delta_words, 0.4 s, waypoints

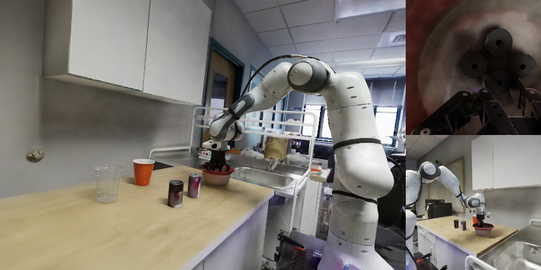R 98 289 1009, 2 100 2, 99 -2 -14, 30. Camera 464, 1 6 100, 100 -9 0

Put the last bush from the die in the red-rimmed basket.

R left 2 up 21 near 7 tipnear 1 tipleft 1 open 15
